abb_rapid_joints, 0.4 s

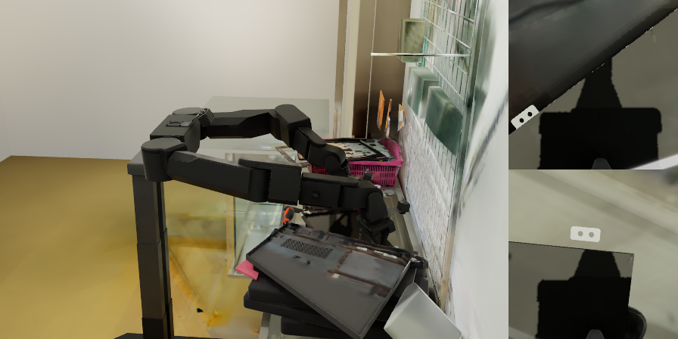R joints -95 37 107 -40 -101 20 66, 761 -367 25, 28 11 -95, 37 -93 0, 0. L joints 94 6 -99 60 105 45 -63, 686 -106 23, 30 -10 -95, -33 -94 0, 0. Torso joints 40. Base. Camera 545 -1786 759, -9 94 -34, 100 10 0
T_ROB_R: MoveAbsJ [-94.9,36.5,106.7,-39.5,-101.1,20.1,66.2], vmax, fine, tool0;
T_ROB_R: g_MoveTo 0.0;
T_ROB_L: MoveAbsJ [94.3,5.7,-99.4,59.8,104.7,44.9,-63.0], vmax, fine, tool0;
T_ROB_L: g_MoveTo 0.0;
Set_torso [40.0];
Set_base [0.0,0.0,0.0];

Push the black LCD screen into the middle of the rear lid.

T_ROB_R: MoveAbsJ [-94.5,37.1,106.9,-41.0,-100.9,20.1,65.8], vmax, fine, tool0;
T_ROB_L: MoveAbsJ [93.6,5.4,-99.2,60.6,104.4,45.5,-62.5], vmax, fine, tool0;
Set_base [0.0,0.0,-0.1];
